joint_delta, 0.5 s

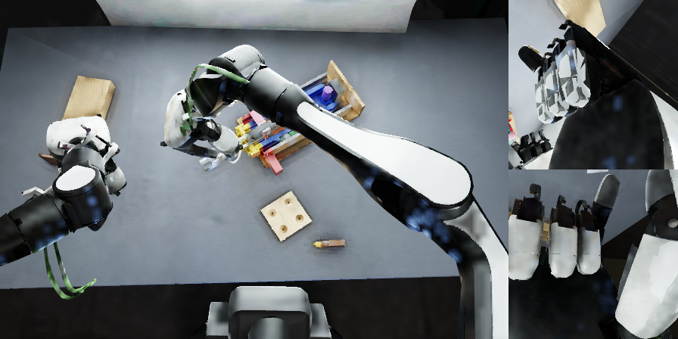R joints -8 -114 109 24 -57 -107, 411 83 125, -60 -27 -75, -25 -83 49, 30, tips 38 100 69, 40 46 76, 25 72 4, 39 72 -9, 55 69 -26. L joints 22 -43 40 61 66 -21, 375 290 130, 4 -40 -92, 88 44 -16, 37, tips 29 -101 71, 31 -41 71, 17 -69 6, 32 -69 -7, 46 -70 -20. Camera 155 8 867, 29 2 -96, 0 -100 -2

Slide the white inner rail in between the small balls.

R498424574473476483509t500500500i500500500 L500500499500499500506t500500500i500499500
